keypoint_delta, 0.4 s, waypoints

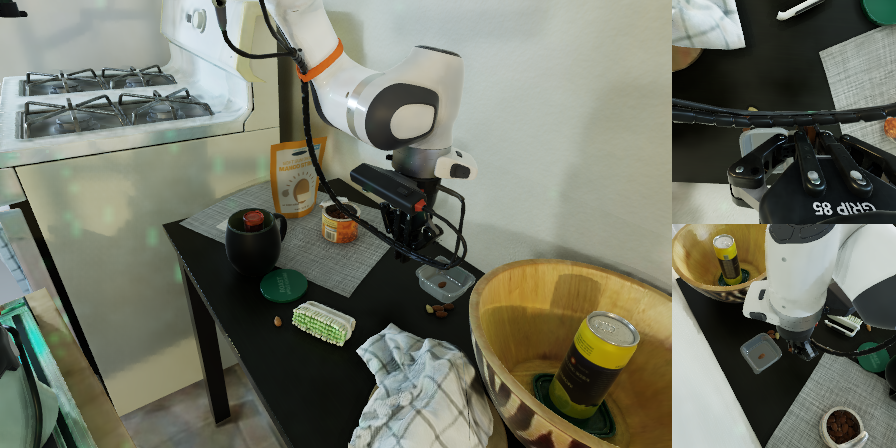R 142 426 576, -2 100 -4, -59 1 80, 13. Camera 502, 2 54 84, 100 -5 0

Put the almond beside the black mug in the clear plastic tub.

R556508487513500531529499511
